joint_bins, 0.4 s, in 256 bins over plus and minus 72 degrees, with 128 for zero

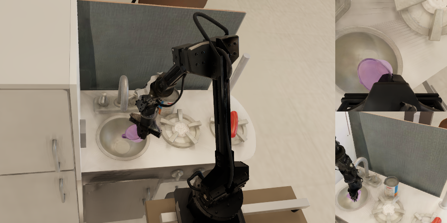R joints 22 33 35 3 23 59, 253 98 65, -1 -1 -100, -64 -77 1, 4. Camera -196 252 768, 58 -26 -77, -17 -97 20

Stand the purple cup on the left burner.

128 129 129 128 126 128 0
